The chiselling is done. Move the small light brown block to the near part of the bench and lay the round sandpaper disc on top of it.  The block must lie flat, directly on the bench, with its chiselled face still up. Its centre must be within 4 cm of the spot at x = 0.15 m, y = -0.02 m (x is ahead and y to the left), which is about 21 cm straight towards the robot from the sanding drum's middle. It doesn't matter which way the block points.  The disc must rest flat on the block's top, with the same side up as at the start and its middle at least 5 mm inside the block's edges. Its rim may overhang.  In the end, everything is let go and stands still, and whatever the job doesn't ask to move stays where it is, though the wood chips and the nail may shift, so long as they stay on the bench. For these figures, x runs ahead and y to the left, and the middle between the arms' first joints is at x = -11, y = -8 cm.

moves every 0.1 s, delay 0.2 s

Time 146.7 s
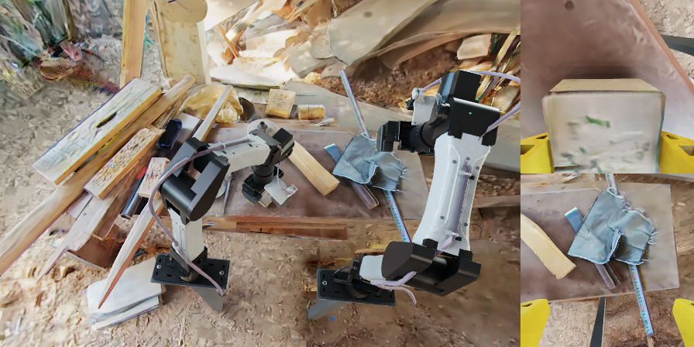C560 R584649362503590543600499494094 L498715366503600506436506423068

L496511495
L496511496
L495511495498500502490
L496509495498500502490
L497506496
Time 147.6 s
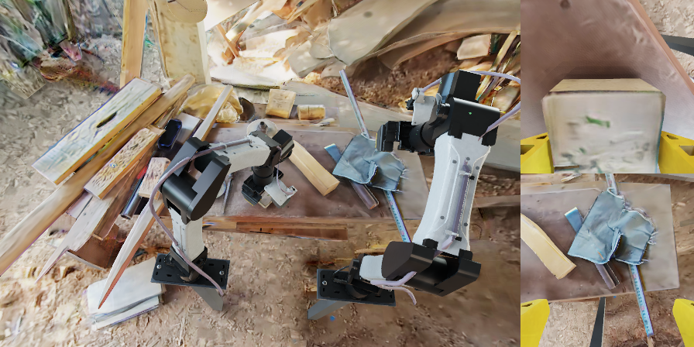C560 R584649362503590543600499494094 L498716366502600505436506424070

L509476509504500497500
L508461509505500496500
L505447507505500496500
L491444505511488493495
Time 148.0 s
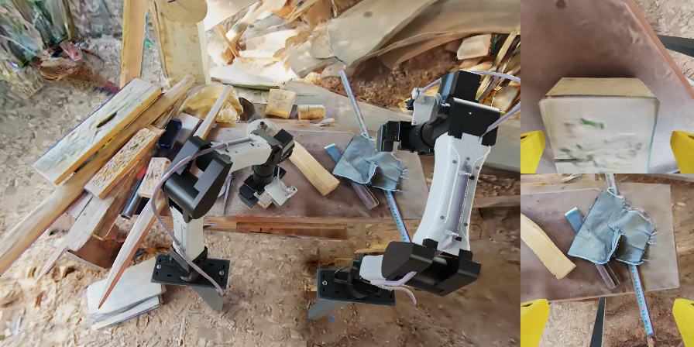C560 R584649362503590543600499494094 L498715365500600503436502423094

L477447503518475491495
L457463497520465492485
L445480494520460494487
L440491495520458495482
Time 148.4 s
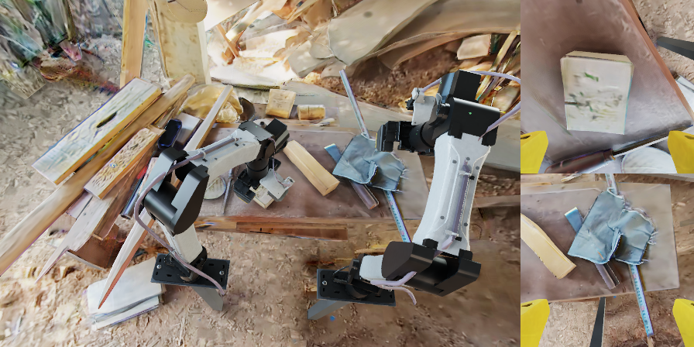C560 R584649362503590543600499494094 L492701364505599512446512417086

L438493495520458495487
L439497497521458495488
L440502499521458494493
L454513502515470496500
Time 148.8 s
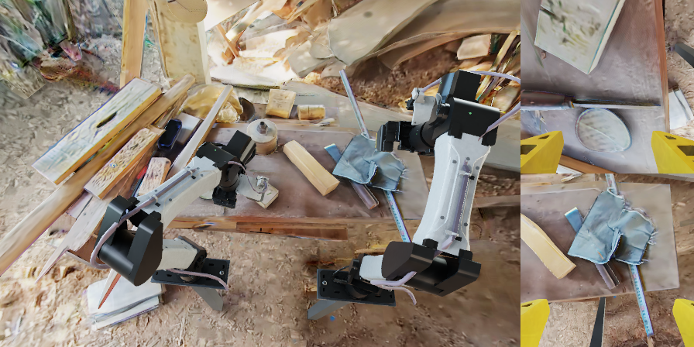C560 R584649362503590543600499494094 L472699358502595532485532407063

L469521505509482498500
L482524506503492501500
L488523504499496503500
L493512503499498503500
